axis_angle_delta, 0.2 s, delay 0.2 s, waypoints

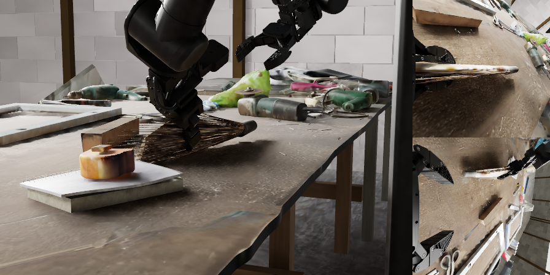R 225 -377 175, 55 61 -57, 81 -57 17, 101. L 293 74 35, 10 -75 -65, -83 30 -47, 19. Camera -23 1308 243, 21 -96 -16, -98 -21 0

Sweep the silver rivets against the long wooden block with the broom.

right position: 0.1 0.0 0.0; rotation: -0.46 -0.68 0.56 0.2; gripper: 10.0
left position: 2.7 -0.9 0.1; rotation: -0.59 0.14 0.80 0.7; gripper: 0.0
